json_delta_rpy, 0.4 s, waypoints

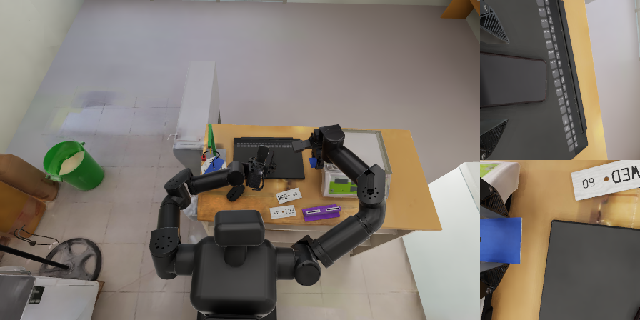R 509 -373 115, 1 -13 -99, 99 15 -1, 55. L 534 -117 57, 69 -19 -70, -26 -97 0, 91. Camera -115 -23 1255, 48 2 -88, 4 -100 0

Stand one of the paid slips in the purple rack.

{"right": {"position": {"x": 0.1, "y": -1.2, "z": 8.8}, "rotation": {"roll": 5.8, "pitch": 1.0, "yaw": -0.2}, "grip": 0.43}, "left": {"position": {"x": -6.1, "y": 3.0, "z": 23.4}, "rotation": {"roll": 0.4, "pitch": 0.4, "yaw": 0.0}}}
